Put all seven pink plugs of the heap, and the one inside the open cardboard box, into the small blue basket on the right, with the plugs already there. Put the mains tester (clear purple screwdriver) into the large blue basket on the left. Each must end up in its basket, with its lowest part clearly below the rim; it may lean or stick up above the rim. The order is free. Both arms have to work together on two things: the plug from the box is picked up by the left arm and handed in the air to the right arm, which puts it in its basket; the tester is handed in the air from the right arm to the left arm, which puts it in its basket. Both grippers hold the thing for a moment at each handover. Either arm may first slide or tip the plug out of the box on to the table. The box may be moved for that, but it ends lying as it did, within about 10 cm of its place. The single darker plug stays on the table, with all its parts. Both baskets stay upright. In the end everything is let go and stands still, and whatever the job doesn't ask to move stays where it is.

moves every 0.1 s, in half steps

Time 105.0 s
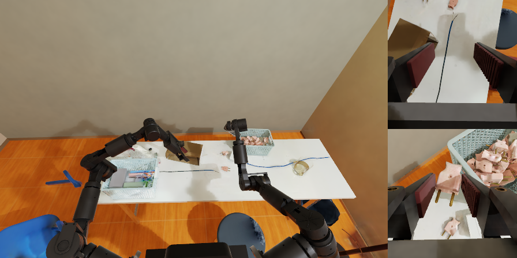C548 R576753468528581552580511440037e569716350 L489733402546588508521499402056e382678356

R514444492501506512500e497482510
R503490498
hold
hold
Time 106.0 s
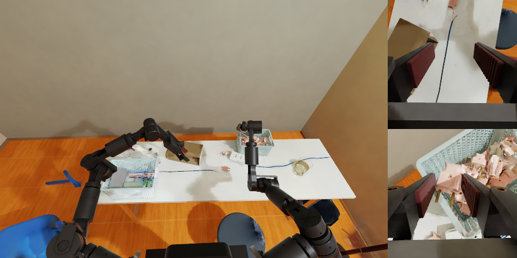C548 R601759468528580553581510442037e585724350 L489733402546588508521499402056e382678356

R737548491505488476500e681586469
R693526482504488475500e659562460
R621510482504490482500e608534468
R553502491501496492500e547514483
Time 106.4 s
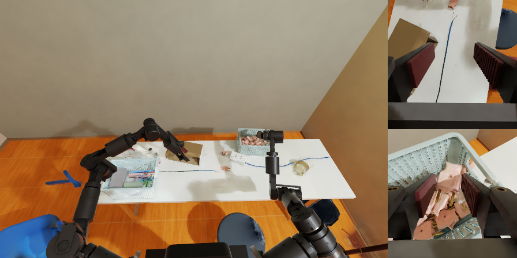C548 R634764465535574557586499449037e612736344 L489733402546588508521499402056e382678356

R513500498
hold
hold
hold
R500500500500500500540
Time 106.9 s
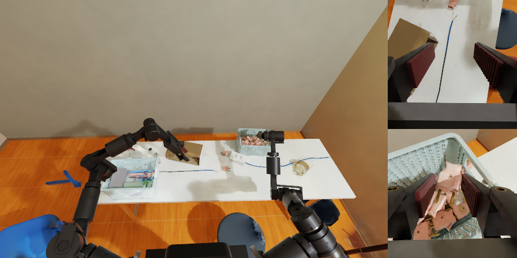C548 R634764465535574557586499449041e613736344 L489733402546588508521499402056e382678356

R500500500500500500540
R500500500500500500538
R500500500500500500518
R500500500500500500506
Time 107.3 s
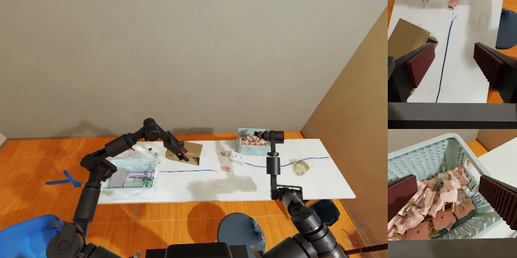C548 R634764465535574557586499449082e612736344 L489733402546588508521499402056e382678356

hold
hold
R462498506495490504500e493492508
R370494512486468511500e473472527
R273476509477444517500e450446547
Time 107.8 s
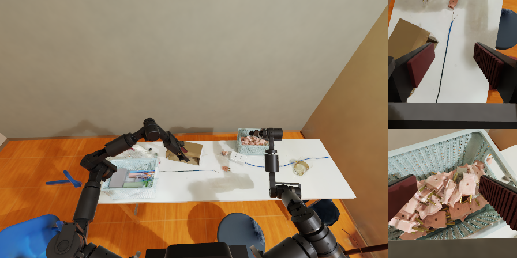C548 R617763467523580556593500463082e609732348 L489733402546588508521499402056e382678356

R225452494475430516500e439430555
R246438476480434513500e444428549
R332448475487454510500e464448532
R430474487495480504500e485478513
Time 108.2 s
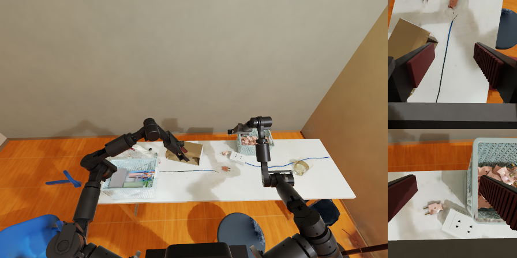C548 R576754464495587549600505500082e600721356 L489733402546588508521499402056e382678356

R486494498
hold
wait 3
R469564478489484496500e491512492
R415682429469454485500e472530476
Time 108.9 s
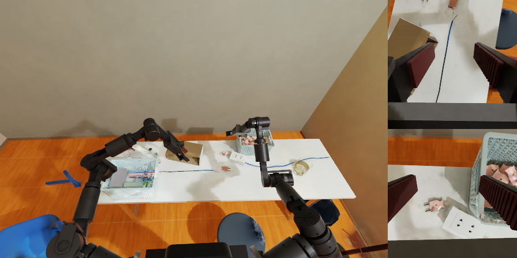C548 R573757463494588547600503506082e599720356 L489733402546588508521499402056e382678356

R404710404464450485500e467534472
R446618438480476493500e481520484
R487530482494494499500
hold
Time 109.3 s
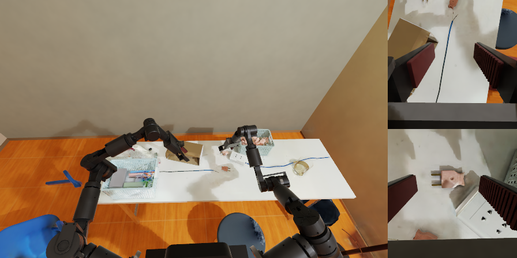C548 R561785449492595530596499528082e595725352 L489733402546588508521499402056e382678356

hold
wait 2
R495530504500494500500e499506496
R490584507500482500500e500516487
R492598503500482500500e502518486
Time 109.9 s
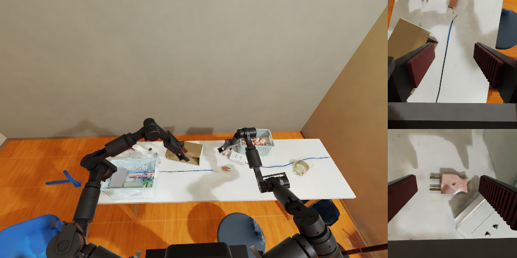C548 R560794451490595530593499536082e595726351 L489733402546588508521499402056e382678356

R498558497497492500500e501512492
R499516498
hold
hold
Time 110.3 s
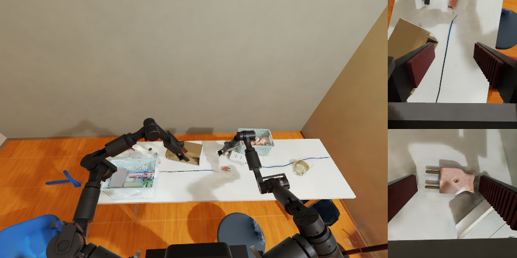C548 R560799451489595528593499538082e595727350 L489733402546588508521499402056e382678356

hold
R500500500500500500495
R500500500500500500495
R500500500500500500495
R500500500500500500492
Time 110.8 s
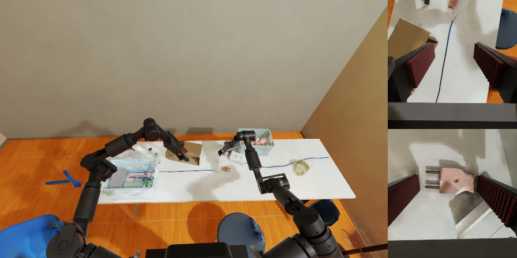C548 R560799451489595528593499538076e595727350 L489733402546588508521499402056e382678356

R500500500500500500492
R500500500500500500492
R500500500500500500492
R500500500500500500492
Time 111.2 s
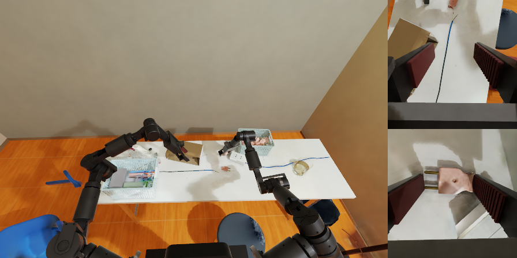C548 R560799451489595528593499538066e595727350 L489733402546588508521499402056e382678356

R500500500500500500492
R500500500500500500492
R500500500500500500495
R501474512500500500495e497484512
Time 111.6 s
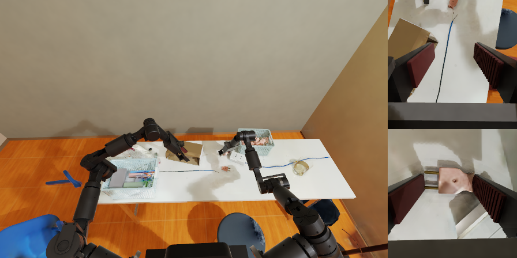C548 R560798451489595528593499538065e595726351 L489733402546588508521499402056e382678356

R501428534500500500506e489448536
R500414540e488436541
R501446524e494462522
R500484507
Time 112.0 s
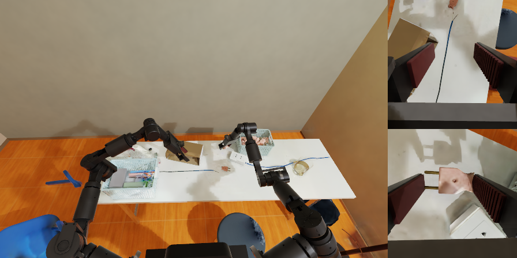C548 R559786457489595529592499538065e594718356 L489733402546588508521499402056e382678356

hold
hold
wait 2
R522466509e513486510
R573376531502502503500e545452531
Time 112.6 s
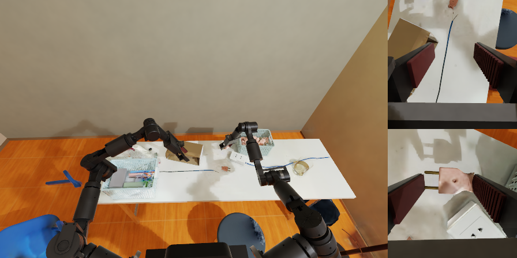C548 R563781457489596527592499538065e596715358 L489733402546588508521499402056e382678356

R622272544510502507500e581412549
R648212532516500508500e603388548
R593318515511500504500e565426527
R578348497510500503500e555432517
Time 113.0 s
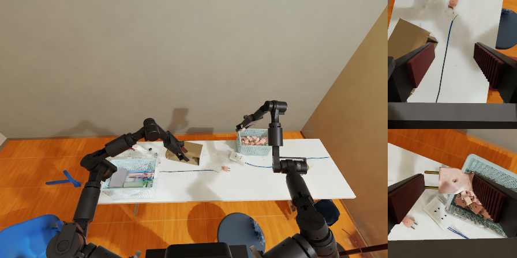C548 R585738462485593535592500538065e611699365 L489733402546588508521499402056e382678356

R563372484505498504500e548442512
R542416496507500502500e529464506
R510478500
hold
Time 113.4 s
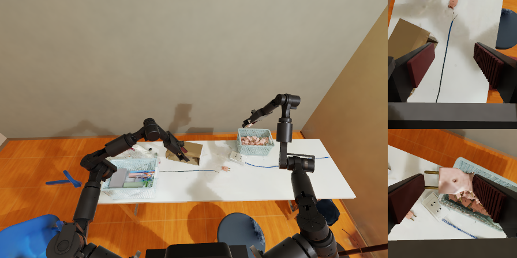C548 R592725461484591538592500539065e616693366 L489733402546588508521499402056e382678356

hold
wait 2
R503520510e500508497
R518574534503500498500e504540489
R539640556509500496500e512576476
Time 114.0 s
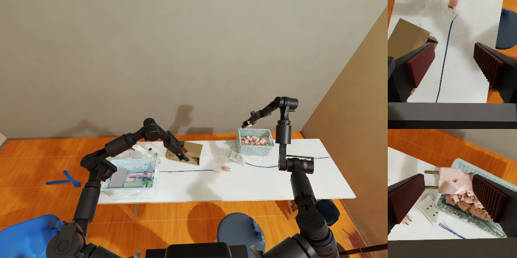C548 R594734466484590540592498540065e617698365 L489733402546588508521499402056e382678356

R560688558511502494500e518602464
R576700546510504493500e522602456
R577678527507504492500e521584457
R557620510504504495500e515554469
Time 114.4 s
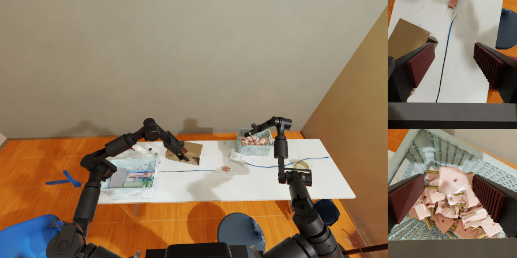C548 R608770474490588546592491538065e620716358 L489733402546588508521499402056e382678356

R527552500e507524485
R506510498
hold
hold
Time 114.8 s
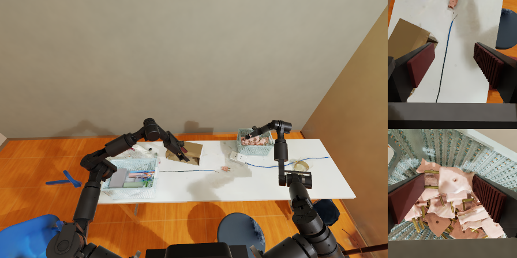C548 R610773474490588546592490537065e621718356 L489733402546588508521499402056e382678356

hold
hold
R500500500500500500514
R498500501500500500510
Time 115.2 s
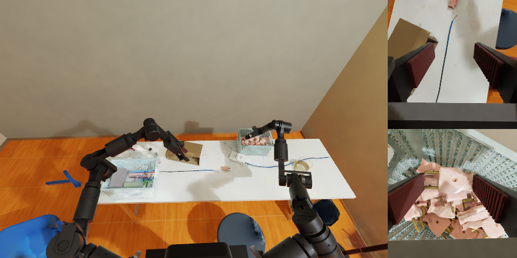C548 R610773474490588546592490537070e621718356 L489733402546588508521499402056e382678356

R500500500500500500507
hold
hold
hold
R499460496e506486505
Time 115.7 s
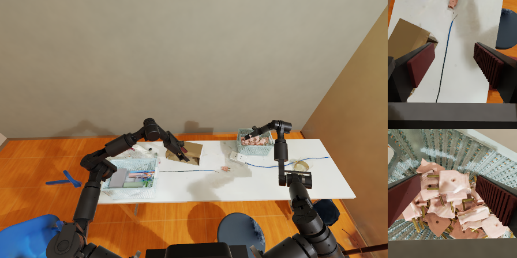C548 R610772474490588546592491537074e622717356 L489733402546588508521499402056e382678356

R500376480e522462516
R503314460e534442522
R506340461e530450517
R505426479e515478507
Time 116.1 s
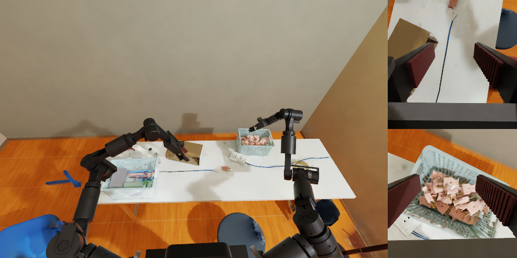C548 R610743468490588547592490537074e626709359 L489733402546588508521499402056e382678356

R502482496
hold
hold
hold
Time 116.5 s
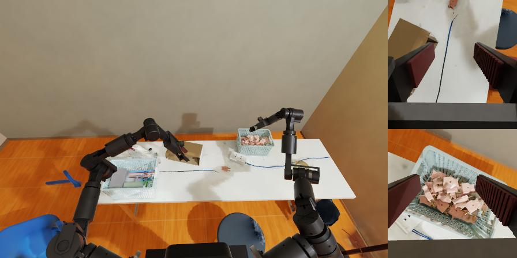C548 R610743467490588547592490537074e626709360 L489733402546588508521499402056e382678356

hold
hold
hold
hold
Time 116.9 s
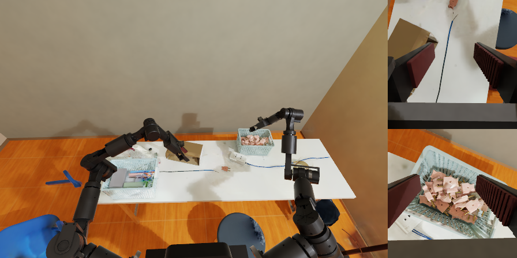C548 R610743467490588547592490537074e626709360 L489733402546588508521499402056e382678356

hold
hold
hold
hold
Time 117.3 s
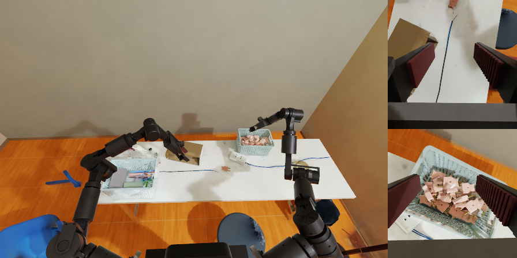C548 R610743467490588547592490537074e626709360 L489733402546588508521499402056e382678356

done
